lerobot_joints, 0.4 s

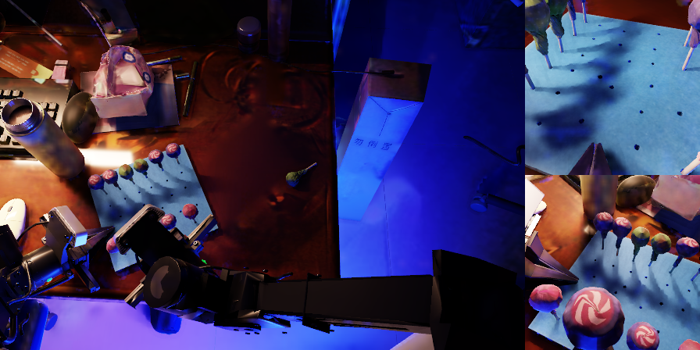R joints 50 112 73 8 32 14, 413 53 113, 86 22 -47, 28 -96 6, 3. L joints -4 138 94 -17 64 59, 498 122 17, 17 -91 -38, -98 -19 0, 0. Camera 158 -3 766, 36 -21 -91, -51 -86 0
{"right_j1.pos": 49.6, "right_j2.pos": 111.9, "right_j3.pos": 73.5, "right_j4.pos": 7.7, "right_j5.pos": 32.5, "right_j6.pos": 14.2, "right_grip.pos": 3, "left_j1.pos": -3.8, "left_j2.pos": 137.9, "left_j3.pos": 94.5, "left_j4.pos": -17.0, "left_j5.pos": 63.5, "left_j6.pos": 59.4, "left_grip.pos": 0}

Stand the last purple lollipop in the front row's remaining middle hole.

{"right_j1.pos": 47.6, "right_j2.pos": 122.0, "right_j3.pos": 74.3, "right_j4.pos": 20.1, "right_j5.pos": 31.2, "right_j6.pos": 15.2, "right_grip.pos": 0, "left_j1.pos": -3.9, "left_j2.pos": 138.0, "left_j3.pos": 94.2, "left_j4.pos": -18.1, "left_j5.pos": 62.9, "left_j6.pos": 59.5, "left_grip.pos": 0}
